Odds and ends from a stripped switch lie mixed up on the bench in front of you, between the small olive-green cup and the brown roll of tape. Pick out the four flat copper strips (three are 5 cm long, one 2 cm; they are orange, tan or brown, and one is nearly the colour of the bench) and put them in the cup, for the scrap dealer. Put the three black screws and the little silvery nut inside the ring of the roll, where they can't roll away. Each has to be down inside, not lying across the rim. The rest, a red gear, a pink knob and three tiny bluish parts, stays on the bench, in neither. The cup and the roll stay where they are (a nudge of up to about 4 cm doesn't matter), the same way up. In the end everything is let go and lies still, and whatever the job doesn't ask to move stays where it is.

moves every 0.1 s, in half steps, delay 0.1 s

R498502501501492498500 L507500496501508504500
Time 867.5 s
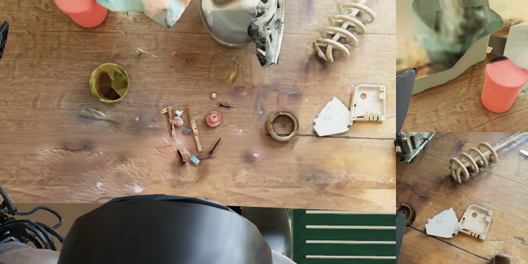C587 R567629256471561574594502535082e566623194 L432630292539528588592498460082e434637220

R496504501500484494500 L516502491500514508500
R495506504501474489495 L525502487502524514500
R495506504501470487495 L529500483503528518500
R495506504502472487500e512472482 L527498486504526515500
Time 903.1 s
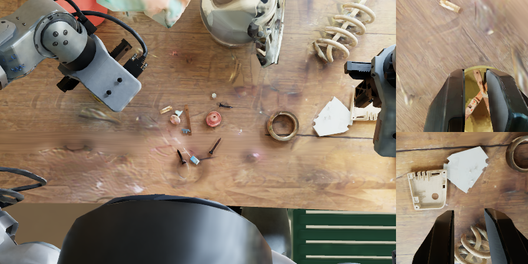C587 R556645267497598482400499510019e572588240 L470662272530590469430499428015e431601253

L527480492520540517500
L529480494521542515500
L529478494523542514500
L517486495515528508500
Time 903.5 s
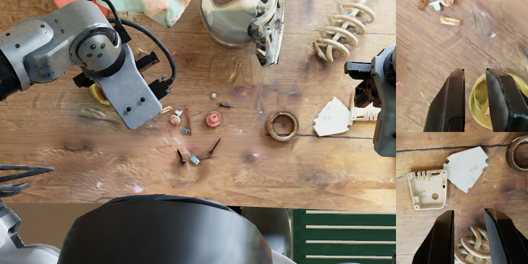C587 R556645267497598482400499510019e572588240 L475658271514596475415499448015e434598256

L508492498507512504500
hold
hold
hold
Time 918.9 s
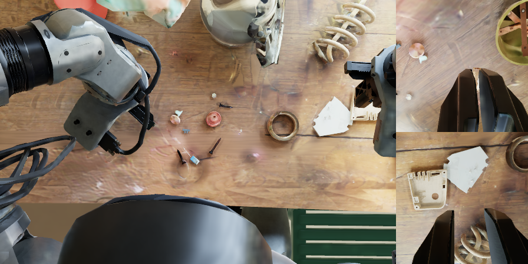C587 R556645267497598482400499510018e572588240 L476658271498600498425500566004e444586261

hold
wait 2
L479502508500486500497
L456506515500472500497
L440516517500464500497
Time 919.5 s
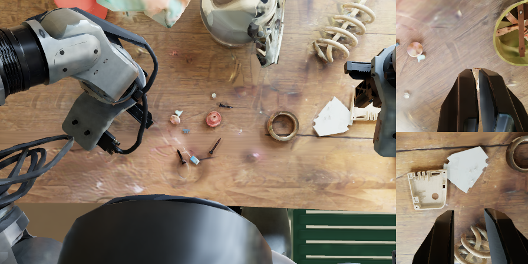C587 R556645267497598482400499510018e572588240 L474657272498600498422500563004e443586260

L438526518500462500497
L452538516501462502497
L465544514501462502497
L482540509501476502497
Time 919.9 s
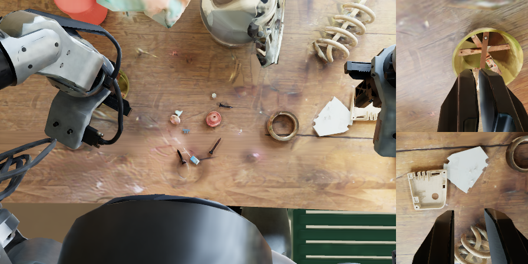C587 R556645267497598482400499510018e572588240 L465662273499600497410501544004e437588257

L491530505501488502497
L497522503
L497522503
L496520501
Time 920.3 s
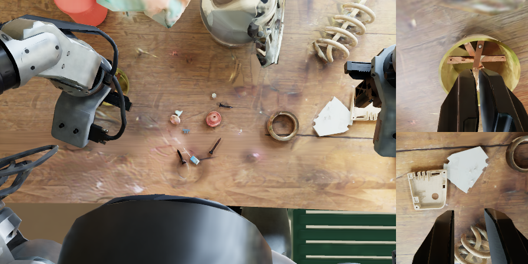C587 R556645267497598482400499510018e572588240 L463666274499600497407500536004e437591258

L496518501
L496512501500500500514
L496508501500500500511
L496506501501500502507
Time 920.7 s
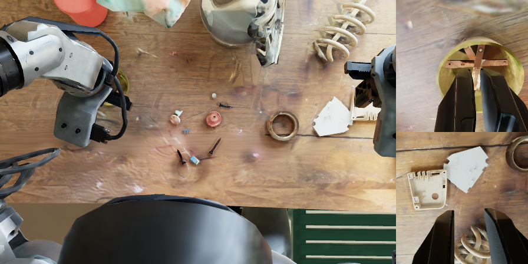C587 R556645267497598482400499510018e572588240 L463668274499600497407500536010e437592258

L496506499
L496506499
L498506499
L498492499
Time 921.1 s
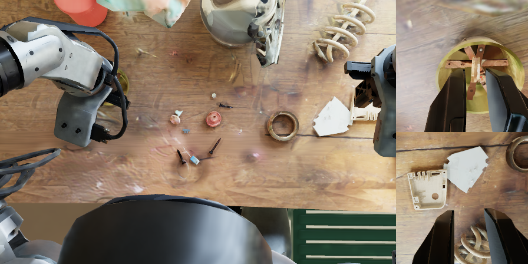C587 R556645267497598482400499510018e572588240 L463668274499600497406501535014e437592258

L498478501
L464448506
L434426509
L408414512
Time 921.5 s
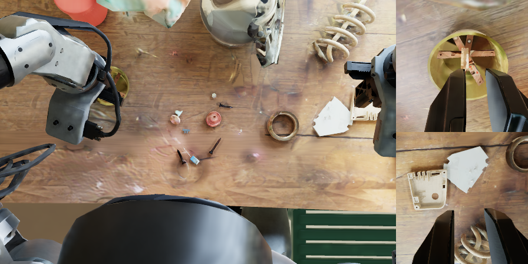C587 R556645267497598482400499510018e572588240 L460663276499600499406500535014e436589256

L402416514
L399416512
L400412514
L432442509
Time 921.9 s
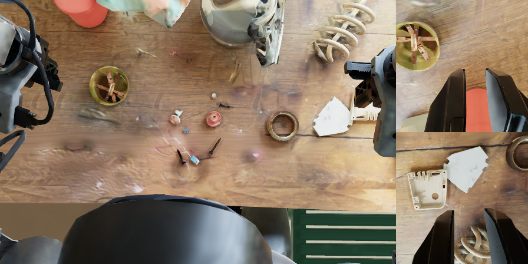C587 R556645267497598482400499510018e572588240 L444648279500600498407501536014e430583249

L464472504
L490494503
L497496503
L497496503
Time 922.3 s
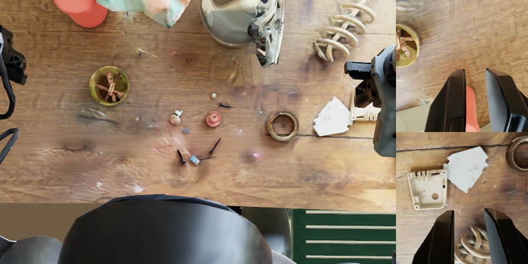C587 R556645267497598482400499510018e572588240 L438643279499600497407500536014e429582247

hold
hold
hold
hold
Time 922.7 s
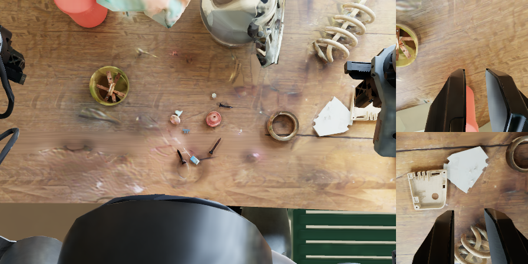C587 R556645267497598482400499510018e572588240 L437643280499600497407500536014e429582247

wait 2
R488502495502504499500
R477502492504508499500
R468504490504510499500
R476504495504508499500
R476504495504506499500
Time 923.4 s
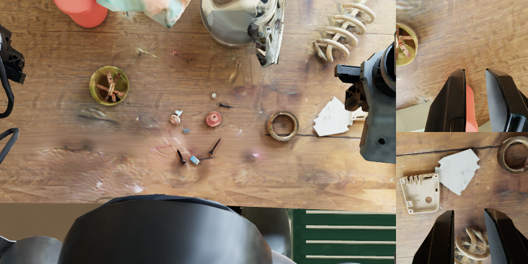C587 R552645265497599484401499514018e573587239 L437642280499600497407500536014e429582247

R475504493504506499500
R470506490504506499500
R469508492504506499500
R469508492504506499500
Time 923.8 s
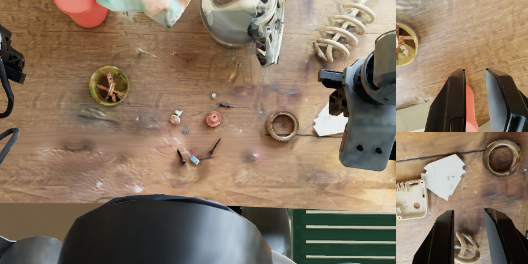C587 R547646264496599485401499517018e573587238 L437642280499600497407500536014e429582247

R480506495
R479508493501504498500
R475510493503504497500e495492505
R471512492503506497500e494494508
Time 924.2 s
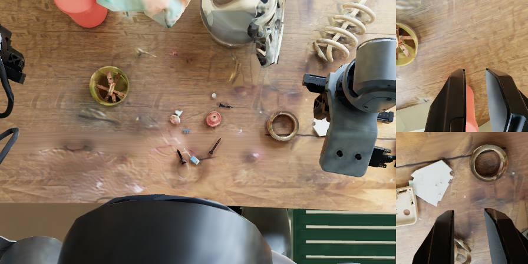C587 R543646263496599487402499521018e573587238 L437642280499600497407500536014e429582247

R472514489503506497500
R474516489501506498500
R473512491
R473514491503504497500
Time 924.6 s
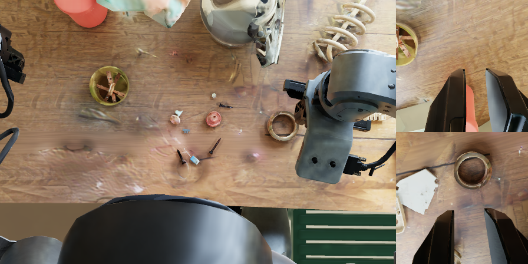C587 R537648261495599488403498524018e572586240 L437642280499600497407500536014e429582247

R473514491503504497500
R474516491503506497500
R473516491504504499500
R473516491504504499500
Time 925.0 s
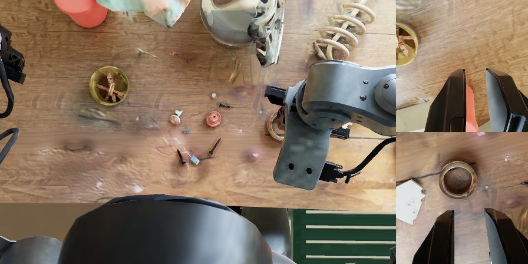C587 R532650259496599489404499527018e570588242 L437642280499600497407500536014e429582247

R473514493503504497500
R475516493503506497500
R475518493505506496500
R475518493505506496500
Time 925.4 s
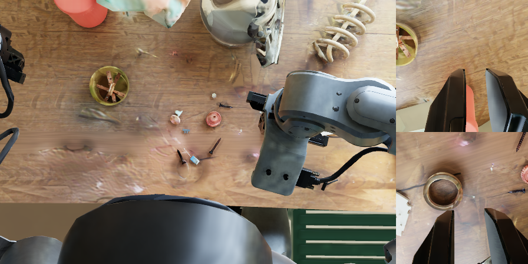C587 R526652258495599490405499531018e568590246 L437642280499600497407500536014e429582247

R475518493506504498500
R476518495506504498500
R480516495506504498500
R478516496506504498500
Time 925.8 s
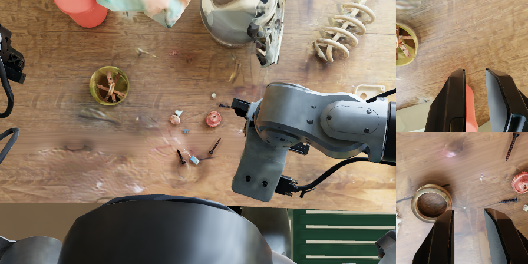C587 R522655256496600492406499534018e565593249 L437642280499600497407500536014e429582247

R478518496506506498500
R476520495504504499500
R476520495506506498500
R476518496506506498500
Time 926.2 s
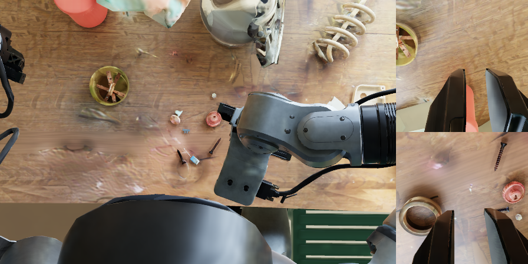C587 R518658255497600493407500537018e561596253 L437642280499600497407500536014e429582247

R479518498506506498500
R481518499506504498500
R483518499506504498500
R485518500506504500500
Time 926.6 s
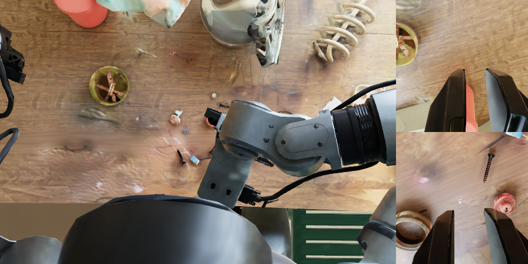C587 R514661254497600494409500541018e557600255 L437642280499600497407500536014e429582247

R487516499506504500500
R485514500506504500500e480506510
R488510501e482502509
R492510500
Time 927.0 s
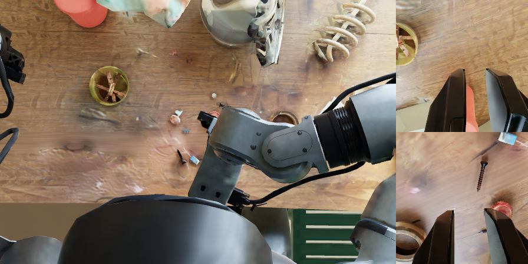C587 R511663253498600497410499543018e554602257 L437642280499600497407500536014e429582247

R495510497502504499500
R493510496
R493510496502504499500
R493510496
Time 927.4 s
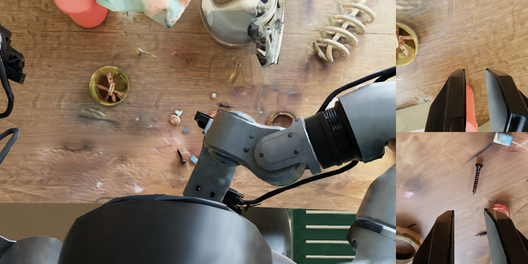C587 R510665253498600498411500545018e552603258 L437642280499600497407500536014e429582247

R493510498
R494508500504502501500
R492508500
R490506501
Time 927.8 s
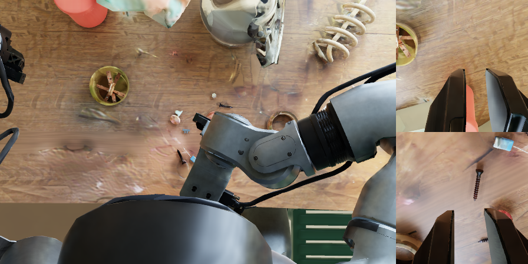C587 R510667252499600498412501548018e550605258 L437642280499600497407500536014e429582247

R492506500
R492506502504500501500
R494508502504502501500
R492508502506504500500
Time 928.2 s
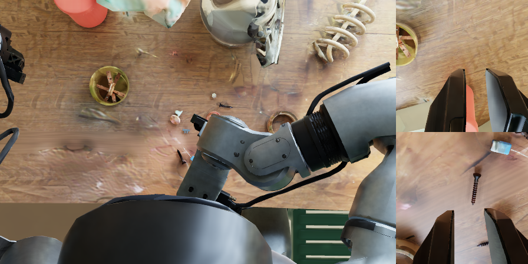C587 R509668252500600498413501549018e549606258 L437642280499600497407500536014e429582247

R492508502506504500500
R492508500506504500500
R494506502
R494504502
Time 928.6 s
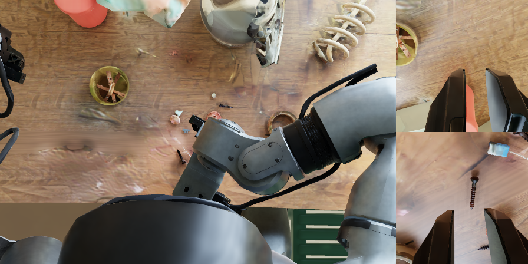C587 R509669252501600500414501552018e547607258 L437642280499600497407500536014e429582247

R494500502
R494500502
R496500501
R494500500
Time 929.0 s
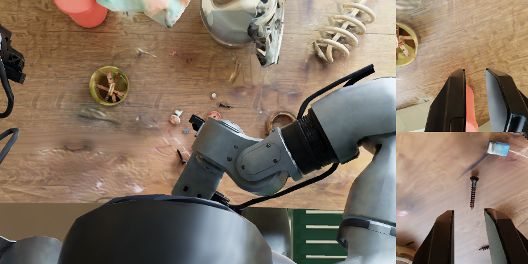C587 R509669252501600500415501553018e547608259 L437642280499600497407500536014e429582247

hold
hold
hold
hold
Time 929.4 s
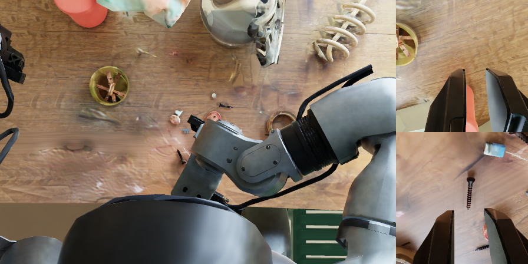C587 R508669252500600501414500552018e547608258 L437642280499600497407500536014e429582247

hold
R500502500500502500500
R500506500500504500500
R499508502500506500500
R499510504500506500500
R499508504
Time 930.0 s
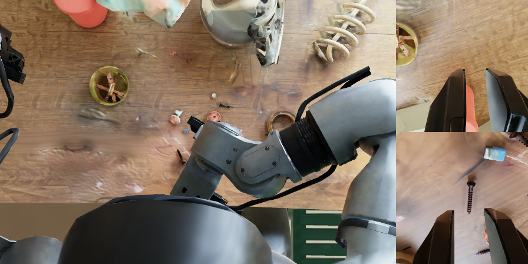C587 R508670252500600501415500553018e546609258 L437642280499600497407500536014e429582247

R499508502
R501508502
R501508502
R501508502
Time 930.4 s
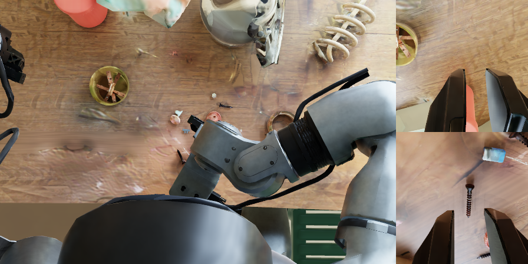C587 R508672252500600501416500554018e546610258 L437642280499600497407500536014e429582247

R501510504
R501508502
R501508502
R501508502
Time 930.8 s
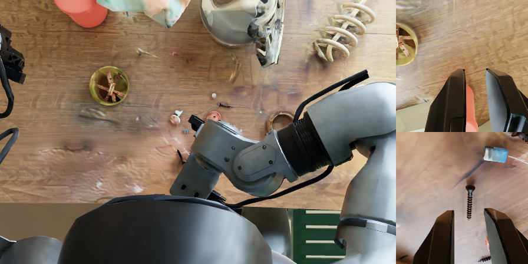C587 R508673252500600501416500555018e546611258 L437642280499600497407500536014e429582247

R501508502
R501508502
R500508500
R501510502
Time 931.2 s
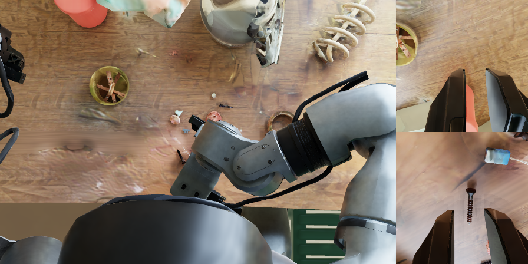C587 R508674252500600501416500555018e546611257 L437642280499600497407500536014e429582247

R501510502
R501510502
R498506501
R501508502
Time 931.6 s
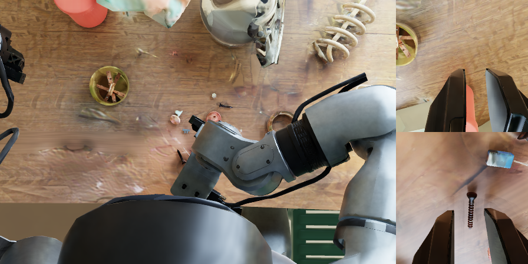C587 R508676252500600501416500555018e546612257 L437642280499600497407500536014e429582247

R501508502
R501510502
R501510502
R501510502
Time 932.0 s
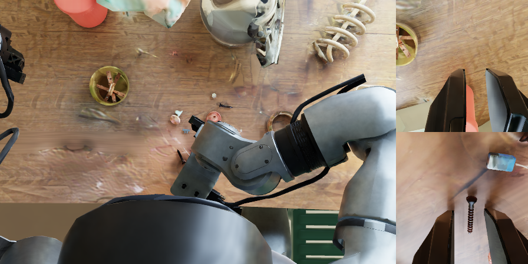C587 R508677252500600501416500555018e546613257 L437642280499600497407500536014e429582247

R500500500
hold
R499498498
hold
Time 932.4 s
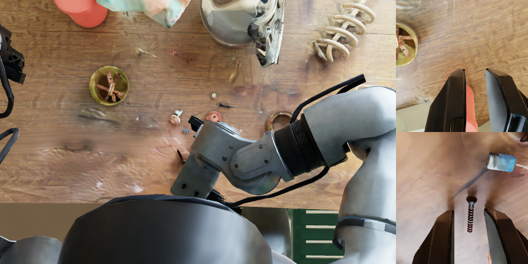C587 R508677252500600501416500554018e546613257 L437642280499600497407500536014e429582247

R500500500500500500482
R500500500500500500482
R500500500500500500493
hold
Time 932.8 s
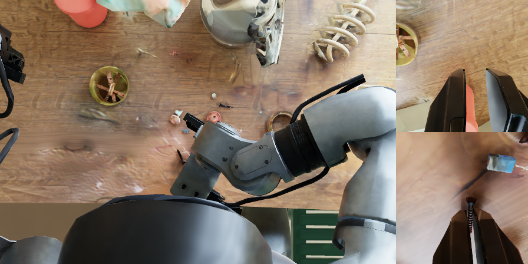C587 R508677252500600501416499554002e546613257 L437642280499600497407500536014e429582247

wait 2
R500494500
R500486500
R500472500
R501462502
R521454507498484499499
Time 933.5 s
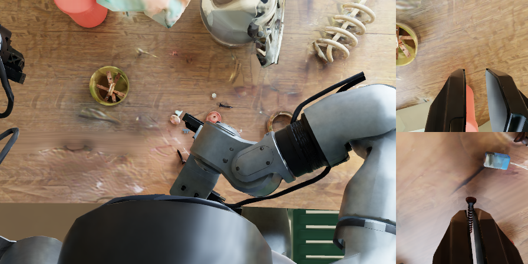C587 R507674253500600502416499553002e547611257 L437642280499600497407500536014e429582247

R542452509498468499499
R558452506495456497499
R560456499492450500499
R540474493491466498499
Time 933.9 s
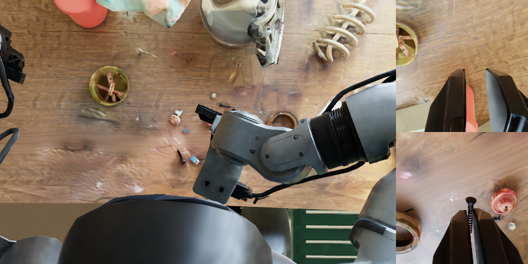C587 R515665257500600505408498538002e554601257 L437642280499600497407500536014e429582247

R518490484492484500499
R499500484492496500499
R504500493
R505500495
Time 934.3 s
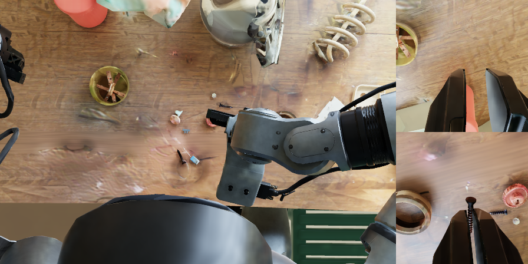C587 R518663257499600503404498527002e559596255 L437642280499600497407500536014e429582247

R503500495
R503500497
hold
hold
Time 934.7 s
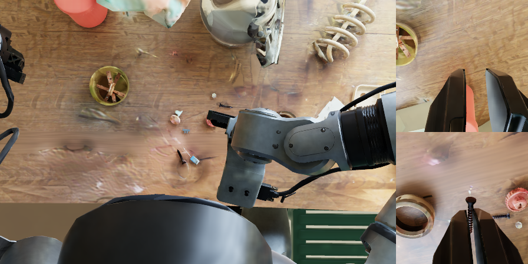C587 R518663256500600501404499528002e559596255 L437642280499600497407500536014e429582247

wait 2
R501502504502498501499e502500499
R505506509503496503499e509502493
R513510517504490505499e519502486
R523516523505484505499e527504478
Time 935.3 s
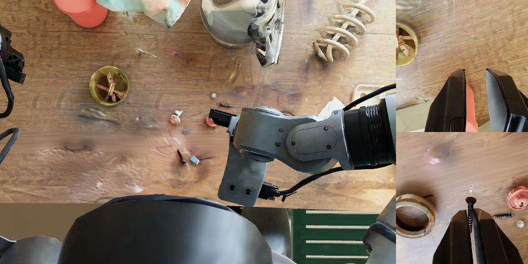C587 R519664256499600500404499528002e560596254 L437642280499600497407500536014e429582247

R534518530508478506499e532504474
R545522525507476502499e533502470
R557522517506476498499e532500468
R559522508503476495499e527500471
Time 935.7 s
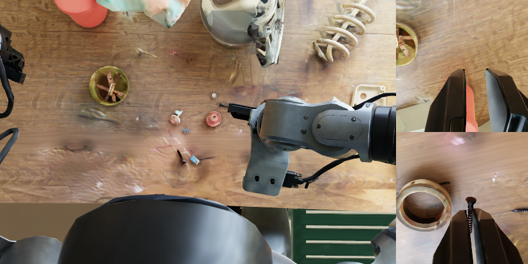C587 R526667260497600501402496520002e565596249 L437642280499600497407500536014e429582247

R555518503500478494499e522498475
R538512502501484496499e512498484
R521506502501490498499e506500492
R509504502501494498499
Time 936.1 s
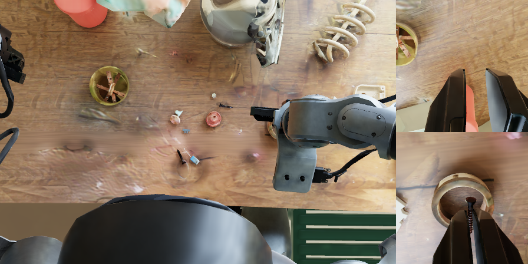C587 R534669260498600500401498511002e569596245 L437642280499600497407500536014e429582247

R504504501
R505504503
R502502501
R502502501
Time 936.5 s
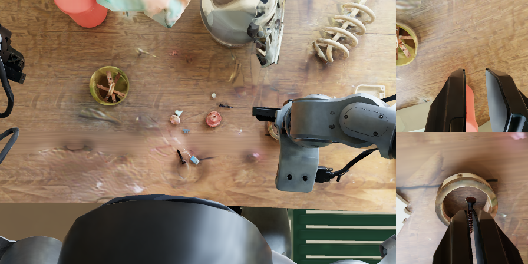C587 R534670260499600500401499510002e569596245 L437642280499600497407500536014e429582247

hold
hold
hold
hold
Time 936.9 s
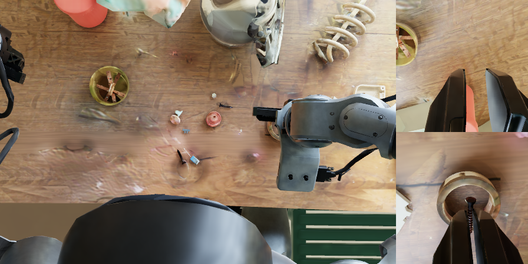C587 R534670260499600501400499509002e569596245 L437642280499600497407500536014e429582247

R500506500
R498510501
R501516502
R503520503
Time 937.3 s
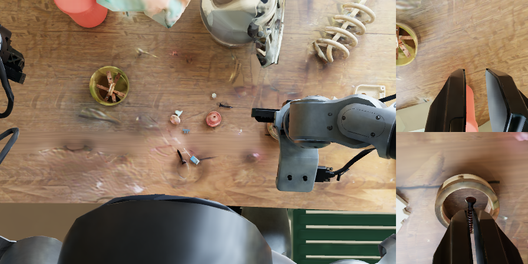C587 R534671260499600501400499508002e569597245 L437642280499600497407500536014e429582247

R505522503
R505520503
R505512503502502499514
R502510501502502499509
